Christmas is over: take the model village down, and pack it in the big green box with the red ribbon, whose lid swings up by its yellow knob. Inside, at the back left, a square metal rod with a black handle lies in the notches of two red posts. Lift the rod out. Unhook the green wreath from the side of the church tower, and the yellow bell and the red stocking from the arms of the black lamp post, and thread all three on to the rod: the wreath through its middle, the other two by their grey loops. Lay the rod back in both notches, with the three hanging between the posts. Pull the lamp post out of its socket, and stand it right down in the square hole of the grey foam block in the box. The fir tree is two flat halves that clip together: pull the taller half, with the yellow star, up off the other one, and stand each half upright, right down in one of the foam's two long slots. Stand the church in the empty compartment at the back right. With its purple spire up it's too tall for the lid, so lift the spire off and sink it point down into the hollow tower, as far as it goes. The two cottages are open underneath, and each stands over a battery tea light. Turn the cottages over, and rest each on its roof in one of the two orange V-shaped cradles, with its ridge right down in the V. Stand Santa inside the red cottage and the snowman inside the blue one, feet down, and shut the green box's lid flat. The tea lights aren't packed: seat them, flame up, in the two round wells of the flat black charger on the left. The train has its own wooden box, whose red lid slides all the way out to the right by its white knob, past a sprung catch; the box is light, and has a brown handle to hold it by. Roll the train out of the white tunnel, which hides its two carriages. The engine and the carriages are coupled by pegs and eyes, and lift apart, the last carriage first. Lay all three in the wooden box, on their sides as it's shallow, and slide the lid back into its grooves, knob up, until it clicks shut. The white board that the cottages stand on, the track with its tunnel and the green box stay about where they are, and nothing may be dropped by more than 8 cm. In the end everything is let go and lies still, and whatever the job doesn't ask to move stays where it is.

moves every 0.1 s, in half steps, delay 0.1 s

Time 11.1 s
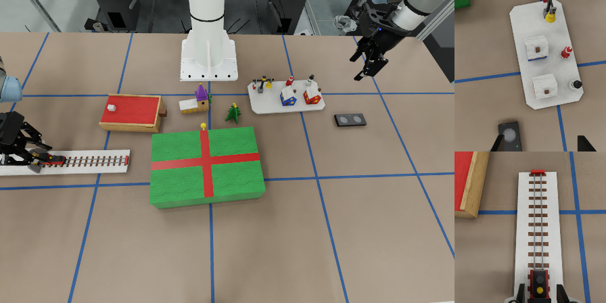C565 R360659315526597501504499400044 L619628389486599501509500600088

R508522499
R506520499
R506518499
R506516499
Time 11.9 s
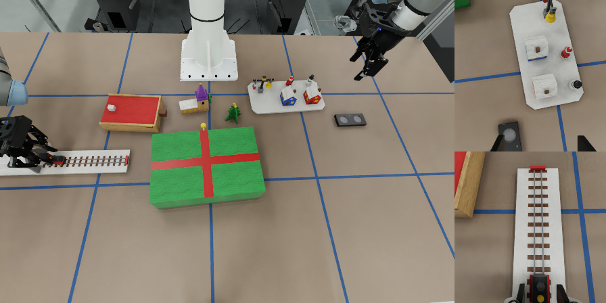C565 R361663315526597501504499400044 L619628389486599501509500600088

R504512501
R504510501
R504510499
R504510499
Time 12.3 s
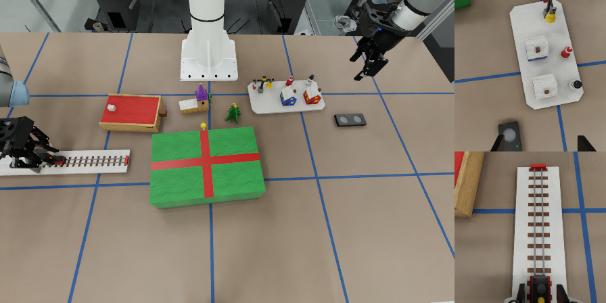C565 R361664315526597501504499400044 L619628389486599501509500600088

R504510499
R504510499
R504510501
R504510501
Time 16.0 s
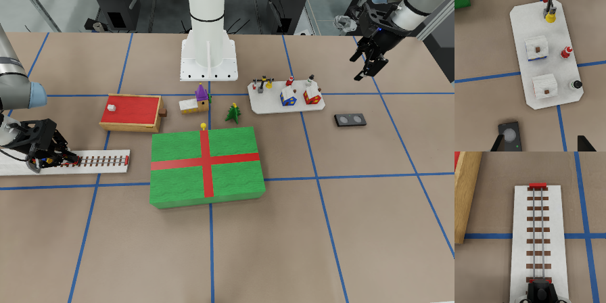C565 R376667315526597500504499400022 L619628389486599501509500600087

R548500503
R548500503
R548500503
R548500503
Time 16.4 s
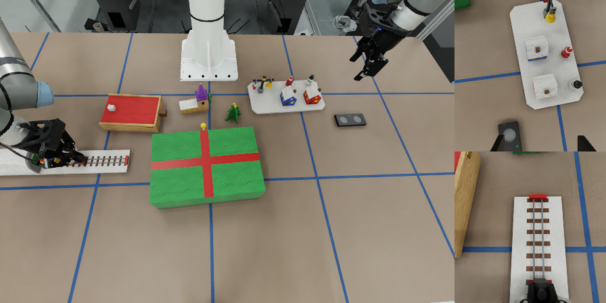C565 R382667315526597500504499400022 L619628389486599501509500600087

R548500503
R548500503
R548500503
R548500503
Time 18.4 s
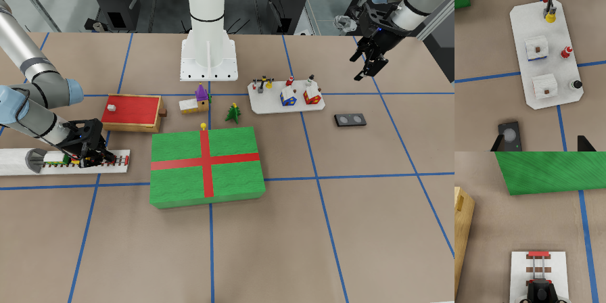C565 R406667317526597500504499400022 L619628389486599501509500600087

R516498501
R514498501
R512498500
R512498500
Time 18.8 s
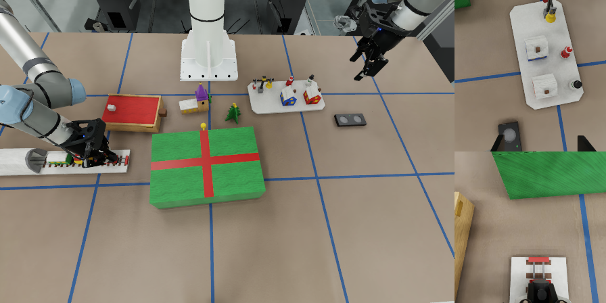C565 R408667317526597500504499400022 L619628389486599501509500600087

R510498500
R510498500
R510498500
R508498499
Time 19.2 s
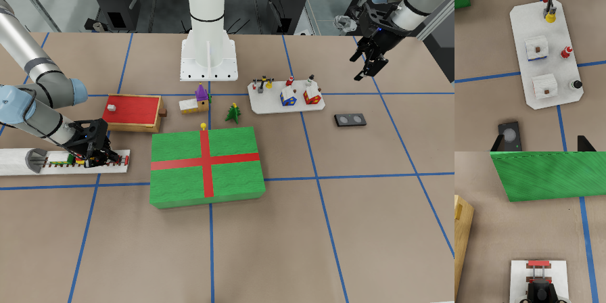C565 R410667317526597500504499400022 L619628389486599501509500600087

R508498501
R508498501
R508498501
R508498501
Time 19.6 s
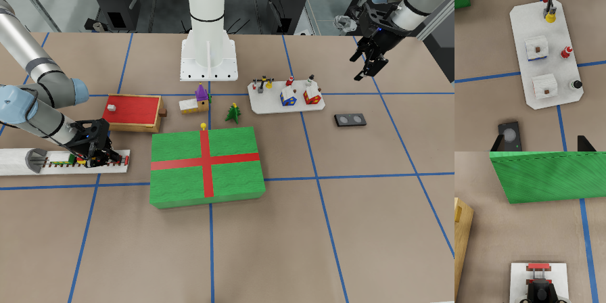C565 R411667317526597500504499400022 L619628389486599501509500600087

R508498499
R510498500
R508498499
R506498501
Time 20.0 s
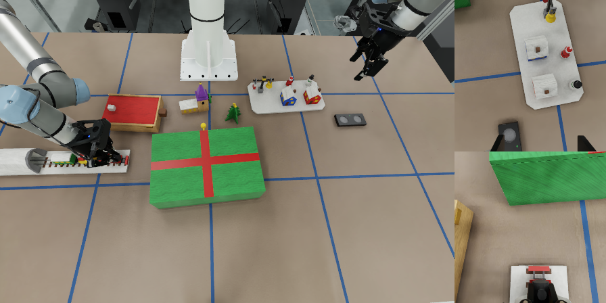C565 R412667317526597500504499400022 L619628389486599501509500600087

hold
R502500500500500500522
R500498500500500500522
R500498500500500500522
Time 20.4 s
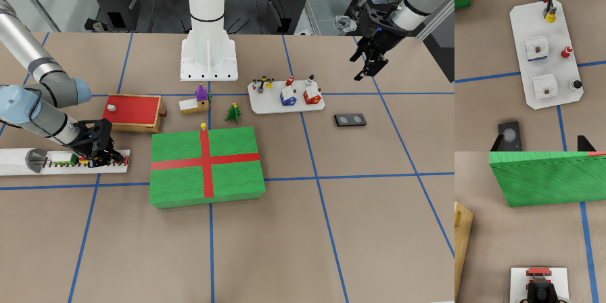C565 R412667317526597500504499400022 L619628389486599501509500600087

R500498500500500500522
R500498500500500500516
hold
hold
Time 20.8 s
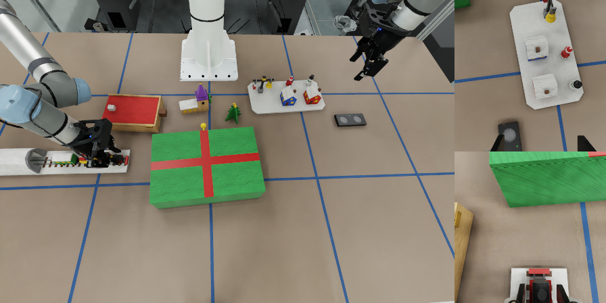C565 R412667317526597500504499400044 L619628389486599501509500600087

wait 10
R500490500 L488502500
R500478500 L476504498500498502500
R500466500 L466504498499498504500
R502456500 L458504496499496506500
R502454500 L456504496499498506500
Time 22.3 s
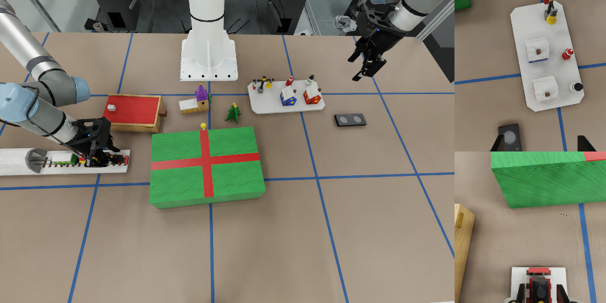C565 R412664317526597500504499400044 L616628389485599501508500600087

R506454501500502500500 L452504495499496506500
R508454503 L452504495501496506500
R511452504500506498500 L450504495501496504500
R513452506500506498500 L450504495501496504500
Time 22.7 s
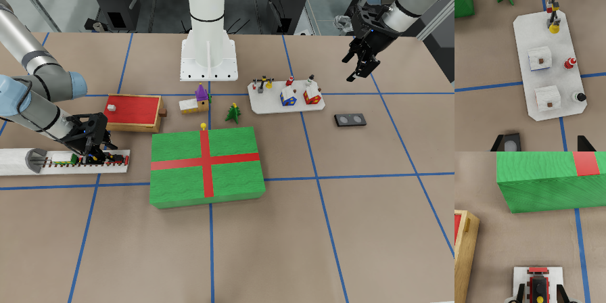C565 R413658317526597500503499400044 L611629389483599501506500600087

R513452506500508498500 L450504497499496504500
R513452506500508500500 L450504497499496506500
R513452506500508500500 L450504497499496506500
R513458506500508500500 L454504496
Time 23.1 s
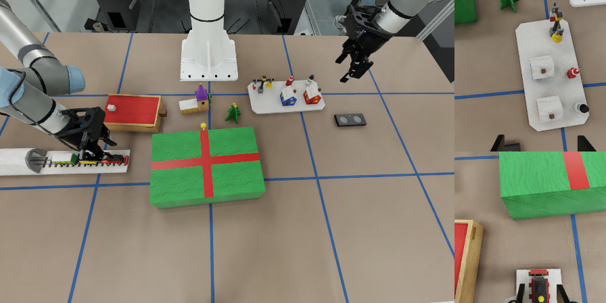C565 R414653318526596500500499400044 L605629388481598500504500600087

R515460507498508500500 L454504496
R519460508498510500500 L454504496501498504500
R521460510498512498500 L452504495501496504500
R523460510498514498500 L452504497501496506500
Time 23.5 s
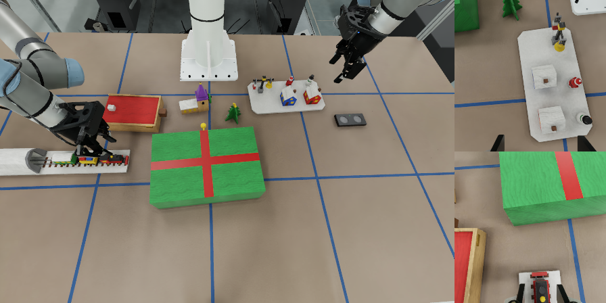C565 R416648318527596498496499400044 L599630388479598500503500600087

R524460511498514498500 L450504497499496506500
R526460513498514498500 L450506497499496506500
R526460513498514500500 L450506495499496506500
R524466513500512500500 L456506496
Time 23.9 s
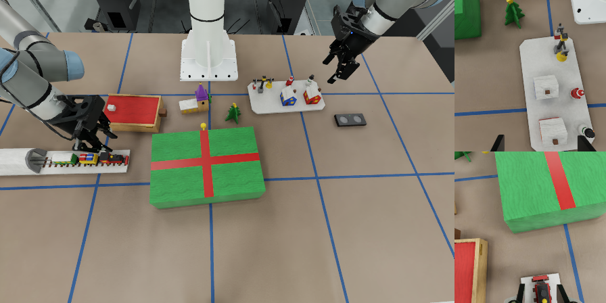C565 R419643319527596496490498400044 L593630387477597500502501600087

R526474513500512500500 L456506496
R528482513500514498500 L456506496501496504500
R532486514498516498500 L454506496
R534490514498516498500 L452506495501496504500
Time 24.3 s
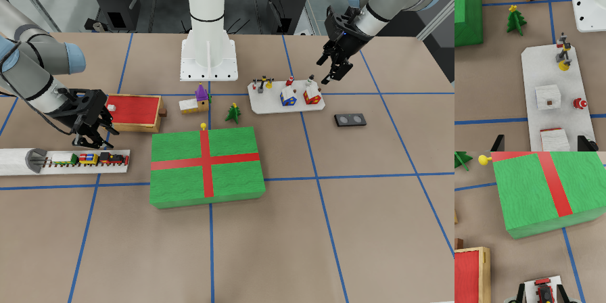C565 R421640321527596494485498401044 L588631386475597499500501600087

R534490516498516498500 L452506495501496506500
R534492516498516498500 L452506495499496506500
R534492516498516498500 L450506495499496506500
R532494514498516498500 L456506496
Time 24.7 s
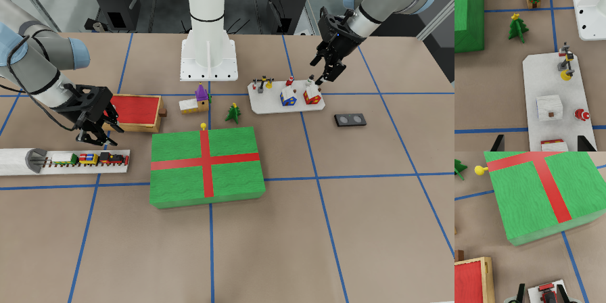C565 R425639322528596491478498403044 L582631386473596499499501600087

R532494514498516498500 L456506496499496504500
R532496514498516498500 L454506498
R532498514498516498500 L454506498501496504500
R534500516500516498500 L452506497501496504500
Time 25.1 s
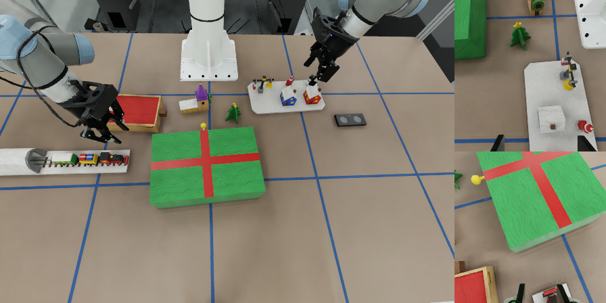C565 R428638324528595489471497404044 L577632385471596498497501600087

R534500516500516498500 L452508495501496506500
R536500517500516498500 L452508495501496506500
R536500517498516498500 L450508495501496506500
R532500514498514500500 L456506496
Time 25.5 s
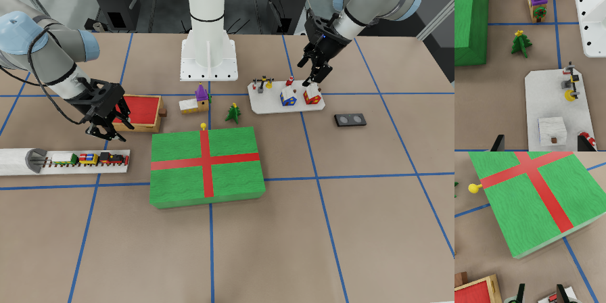C565 R432638325528595487465497406044 L571632385469595498496501600087

R530500514498516500500 L456506496
R530500514498516500500 L456506496499496504500
R532500514498516498500 L454506498
R534498516498516498500 L452506497499496504500
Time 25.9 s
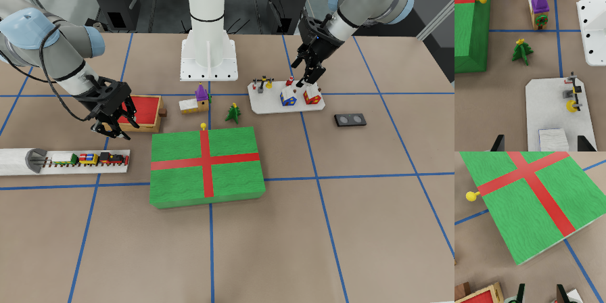C565 R435638327527595484459497409044 L565633384467594497494501600087

R534498516498516498500 L452506497501496504500
R534498516498516498500 L450506497501496506500
R534500516498516498500 L450506495501496506500
R532500514500516498500 L456506496501496504500
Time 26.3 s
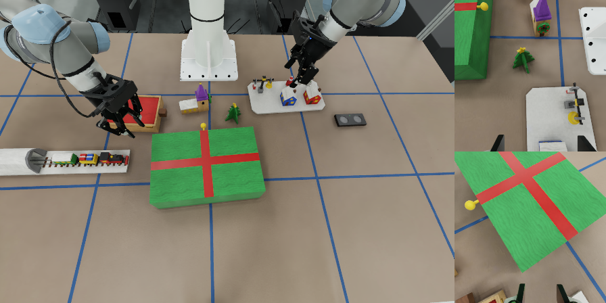C565 R439638328527595482452496412044 L559633384465594497493500600087

R532500514500516498500 L456506496499496504500
R532500514500516498500 L456506496499496504500
R534500516498516498500 L454508496
R534500516498516498500 L452508495499496504500
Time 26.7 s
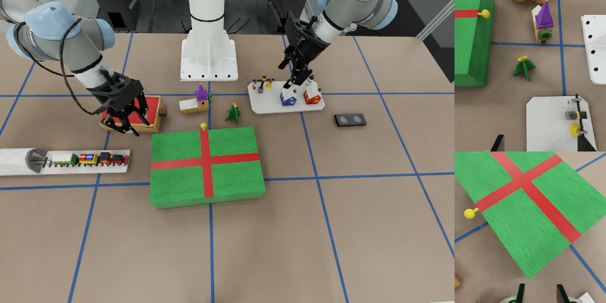C565 R442638330526594480446497416044 L554634383464593496491501600087

R534500516498516498500 L452508497501496504500
R534500516498516498500 L452506497501496506500
R534498516498518498500 L452506497501496506500
R530498514498516498500 L458506496501496504500
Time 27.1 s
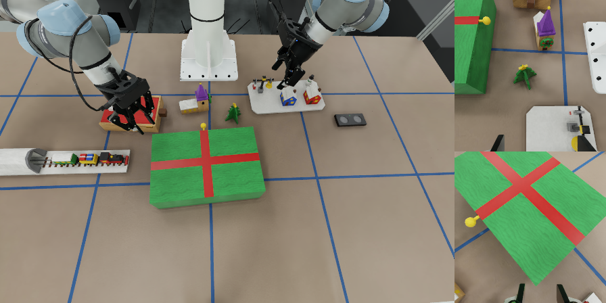C565 R446638331525594477441496420044 L548634383462592496489500599087

R534498516498518498500 L458506496499496504500
R538500517498520498500 L458506496
R543500520498522498500 L456506496499496504500
R547500523498522498500 L456506496
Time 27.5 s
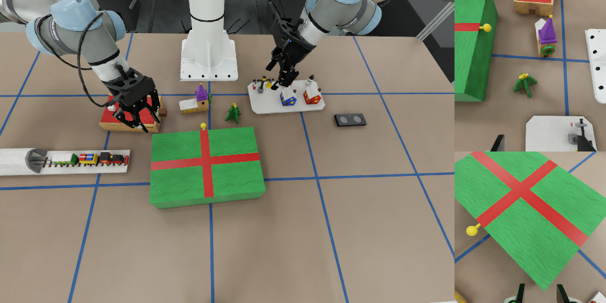C565 R449638333524594475434496425044 L543635382460592495488500599087

R549500523498524498500 L454506496501496504500
R537500519498518498500 L466506498
R537498519498520498500 L476504500
R539498519498520498500 L486504499
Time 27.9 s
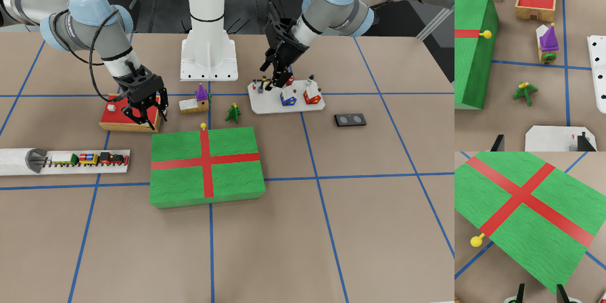C565 R454638335522593472428496431044 L538635382459591494486500599087

R543498520498522498500 L494504501
R545498520498524498500 L498502502
R547498523498524498500 L500502502
R537500519498518498500
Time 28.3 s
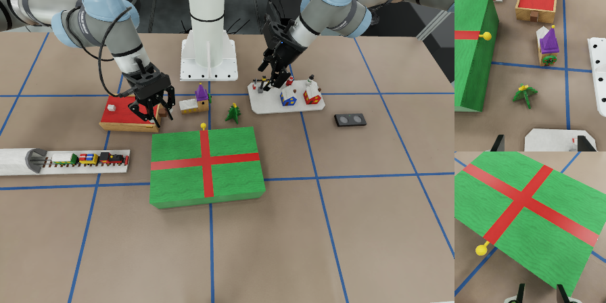C565 R459638337520593469422496438044 L537636382458591495486500599087

R537500519498520498500
R539500519498520498500
R543500520498522498500
R545498522498524498500
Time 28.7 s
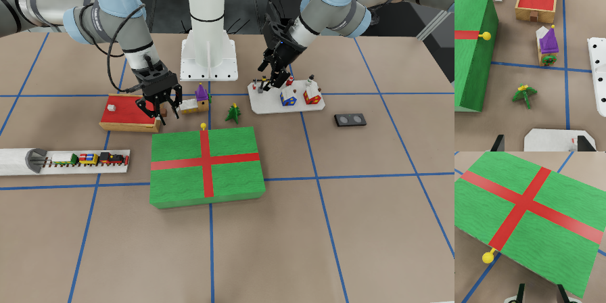C565 R463638339518593467417497445044 L537636382458591495486500599087

R547500523498524498500
R535502519498520498500
R537502519498520498500
R537502519498520498500
